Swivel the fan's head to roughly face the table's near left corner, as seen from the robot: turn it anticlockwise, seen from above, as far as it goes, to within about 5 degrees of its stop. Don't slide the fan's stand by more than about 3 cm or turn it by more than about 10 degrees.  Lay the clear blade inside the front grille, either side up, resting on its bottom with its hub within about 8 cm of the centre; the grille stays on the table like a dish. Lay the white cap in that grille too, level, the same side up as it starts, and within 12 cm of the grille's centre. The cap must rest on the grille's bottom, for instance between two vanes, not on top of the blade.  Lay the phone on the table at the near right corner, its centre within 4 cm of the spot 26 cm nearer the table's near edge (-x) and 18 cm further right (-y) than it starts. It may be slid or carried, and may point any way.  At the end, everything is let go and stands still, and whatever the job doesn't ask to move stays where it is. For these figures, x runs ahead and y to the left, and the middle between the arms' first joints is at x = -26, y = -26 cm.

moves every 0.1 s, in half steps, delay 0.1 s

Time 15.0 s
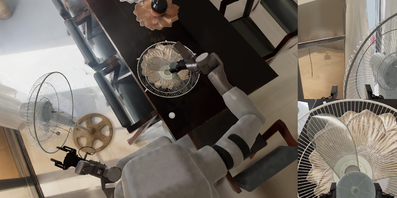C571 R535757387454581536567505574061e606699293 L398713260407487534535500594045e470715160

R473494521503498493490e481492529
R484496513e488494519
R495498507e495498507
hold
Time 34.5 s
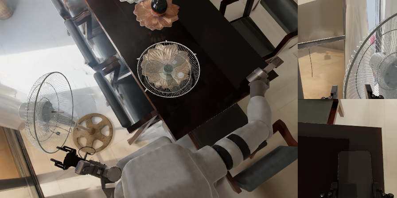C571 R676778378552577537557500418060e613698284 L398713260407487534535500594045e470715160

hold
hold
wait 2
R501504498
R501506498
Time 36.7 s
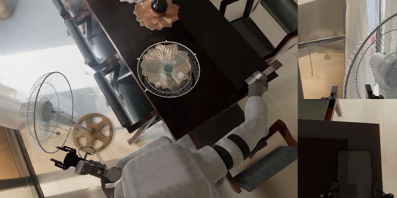C571 R678784377553576537557500418060e610699287 L398713260407487534535500594045e470715160

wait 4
R500502500500500500514
R500500500500500500511
R500500500500500500509
hold
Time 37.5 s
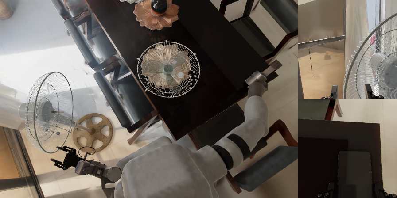C571 R678784377553576537557500418068e610699287 L398713260407487534535500594045e470715160

hold
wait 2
R498482499
R498462499
R490436493
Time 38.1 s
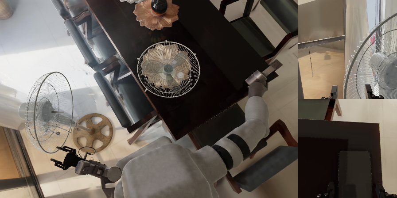C571 R677782377553576537557500418069e612699285 L398713260407487534535500594045e470715160

R479422482
R472418479
R473420477
R483454484
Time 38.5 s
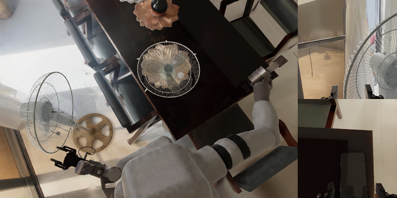C571 R674769374553576537556500417069e618697276 L398713260407487534535500594045e470715160

R494488493
R498506495
R499504497
hold
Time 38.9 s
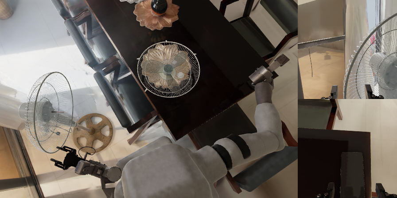C571 R672763373554576537557500418069e620696272 L398713260407487534535500594045e470715160

hold
hold
hold
hold
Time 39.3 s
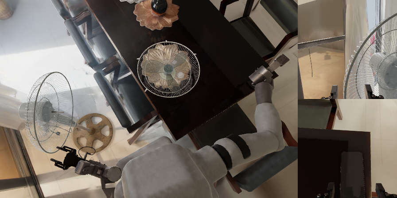C571 R672763373553576537557500418069e620696272 L398713260407487534535500594045e470715160

hold
hold
hold
hold
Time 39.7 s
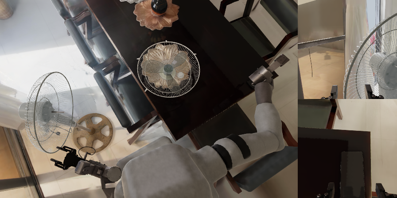C571 R672763373553576537557500418069e620696272 L398713260407487534535500594045e470715160

hold
hold
hold
hold
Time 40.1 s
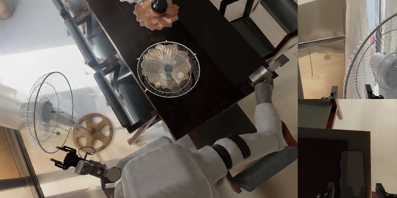C571 R672763372553576537557500418069e620696272 L398713260407487534535500594045e470715160

done
